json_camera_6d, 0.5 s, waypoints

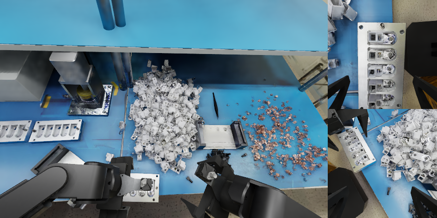R 78 189 392, -61 8 79, 51 -72 47, 96. L -106 231 450, 26 48 83, -1 87 -50, 99. Camera 553, 8 -50 -86
{"right": {"position": [0.078, 0.189, 0.392], "rotation": [-0.602, -0.693, -0.398, 0.514, -0.717, 0.472], "gripper": 0.096}, "left": {"position": [-0.106, 0.231, 0.450], "rotation": [0.964, -0.126, -0.233, -0.008, 0.866, -0.500], "gripper": 0.099}}

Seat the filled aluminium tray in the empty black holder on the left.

{"right": {"position": [0.078, 0.189, 0.392], "rotation": [-0.602, -0.692, -0.398, 0.514, -0.717, 0.471], "gripper": 0.096}, "left": {"position": [-0.099, 0.242, 0.471], "rotation": [0.966, -0.115, -0.230, -0.016, 0.865, -0.501], "gripper": 0.100}}
